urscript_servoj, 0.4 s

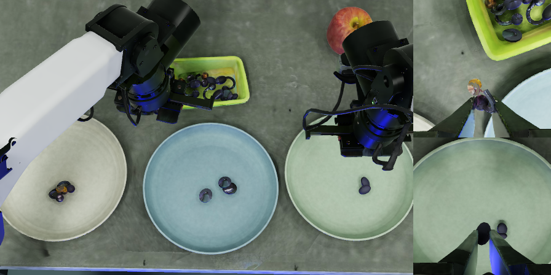R joints 19 98 74 -65 0 16, 294 -206 80, -1 0 -100, 5 -100 0, 8. L joints -33 116 95 -63 -1 -21, 348 79 74, 8 -5 -100, -21 -98 4, 13. Camera 26 6 866, 34 0 -94, 3 -100 1
servoj([0.3325, 1.7103, 1.2961, -1.1340, -0.0027, 0.2738]) # right
rq_move(231) # right
servoj([-0.5798, 2.0190, 1.6641, -1.0938, -0.0235, -0.3640]) # left
rq_move(218) # left

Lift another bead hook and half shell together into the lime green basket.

rq_move(255) # right
servoj([-0.6475, 2.4524, 2.2984, -1.2028, -0.0312, -0.2088]) # left
rq_move(255) # left
